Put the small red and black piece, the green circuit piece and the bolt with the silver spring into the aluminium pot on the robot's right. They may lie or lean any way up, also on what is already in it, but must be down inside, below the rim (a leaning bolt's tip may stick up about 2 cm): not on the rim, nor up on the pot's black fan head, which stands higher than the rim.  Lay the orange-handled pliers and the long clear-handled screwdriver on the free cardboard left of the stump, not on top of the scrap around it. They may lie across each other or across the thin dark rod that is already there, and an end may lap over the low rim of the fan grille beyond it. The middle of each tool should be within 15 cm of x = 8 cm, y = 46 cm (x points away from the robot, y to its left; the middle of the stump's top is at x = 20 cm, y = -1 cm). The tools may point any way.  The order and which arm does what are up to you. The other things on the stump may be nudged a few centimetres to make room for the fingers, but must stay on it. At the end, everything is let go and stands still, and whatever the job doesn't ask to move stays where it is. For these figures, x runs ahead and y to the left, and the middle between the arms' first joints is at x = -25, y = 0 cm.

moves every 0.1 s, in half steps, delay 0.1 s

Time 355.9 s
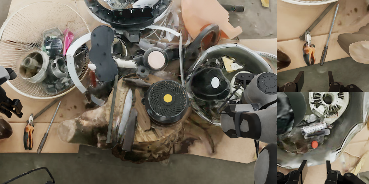C574 R602784311514599500598486488036e576627245 L382784304523592468596474493045e398627260

R495494482
R495494484
R495494484
R495494484
R495492486
R495492486
R495492488
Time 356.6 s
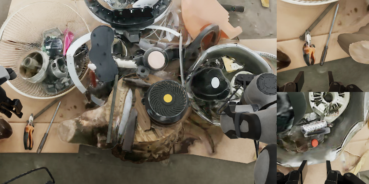C574 R602785310514599500598486489036e576627245 L382784304523592468596474493045e398627260

R495492488
R495492488
R496492490
R496494492
R496494494
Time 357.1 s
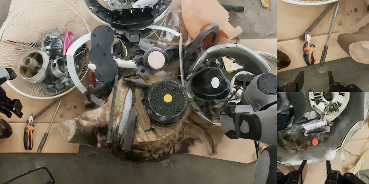C574 R602784309514599499598486489036e576626245 L382784304523592468596474493045e398627260

R498496494
R498496496
R498498496
R498498496
R498498496
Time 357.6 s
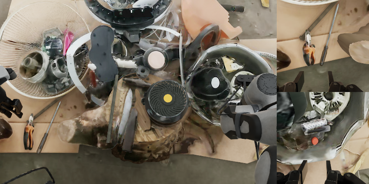C574 R602784309514599499598486489036e576626244 L382784304523592468596474493045e398627260

R498498498
R498498498
hold
hold
hold
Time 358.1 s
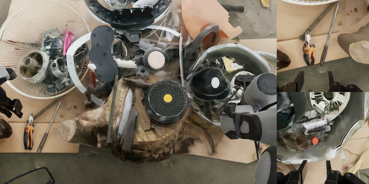C574 R602784309514599499598486489036e576626244 L382784304523592468596474493045e398627260

hold
hold
hold
hold
hold
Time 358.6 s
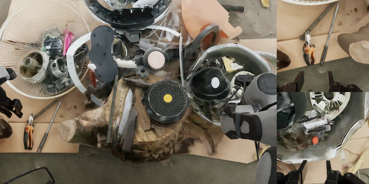C574 R602784308514599498598486490036e576626244 L382784304523592468596474493045e398627260

done
